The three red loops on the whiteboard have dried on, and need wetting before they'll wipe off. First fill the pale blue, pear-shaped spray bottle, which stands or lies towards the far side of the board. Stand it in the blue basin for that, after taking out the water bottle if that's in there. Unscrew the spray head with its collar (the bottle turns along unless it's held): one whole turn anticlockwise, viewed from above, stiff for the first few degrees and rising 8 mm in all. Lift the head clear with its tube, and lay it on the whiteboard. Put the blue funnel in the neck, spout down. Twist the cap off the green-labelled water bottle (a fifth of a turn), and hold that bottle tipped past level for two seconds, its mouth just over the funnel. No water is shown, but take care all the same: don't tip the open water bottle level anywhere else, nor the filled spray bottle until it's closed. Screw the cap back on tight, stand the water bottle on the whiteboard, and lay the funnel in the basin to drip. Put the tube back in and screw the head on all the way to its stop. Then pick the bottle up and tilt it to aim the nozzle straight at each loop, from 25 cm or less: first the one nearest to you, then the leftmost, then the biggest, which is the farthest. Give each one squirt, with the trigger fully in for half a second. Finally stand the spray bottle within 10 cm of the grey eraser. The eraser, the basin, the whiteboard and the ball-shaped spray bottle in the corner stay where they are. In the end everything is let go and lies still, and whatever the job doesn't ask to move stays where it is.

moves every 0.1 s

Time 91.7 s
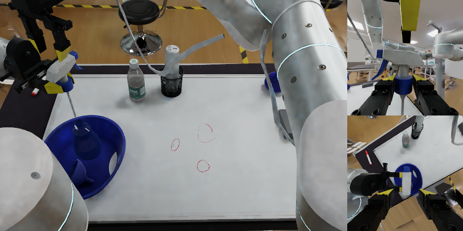C550 R437602378498600500588501452055e551576385 L440621376587494452451496413036e360590295

R503518502501502499500
R503525501
R504529500
R504528501
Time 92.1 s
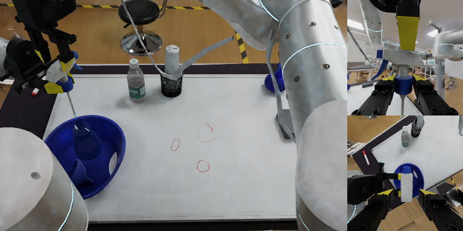C550 R437611378498600500587502451055e555576385 L440621376587494452451496413036e360590295

R504521501
R503514500
R501506500500501500460
R500502500500501500460
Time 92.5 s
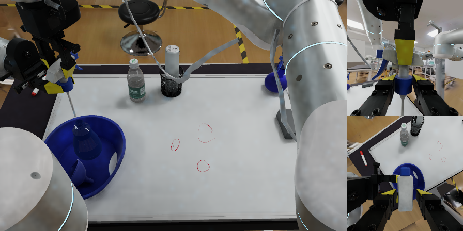C550 R438615378499600501587501450035e558575385 L440621376587494452451496413036e360590295

R501501500500500500460
R500501500500499500474
R500501500500500500474
R500501500500500500474
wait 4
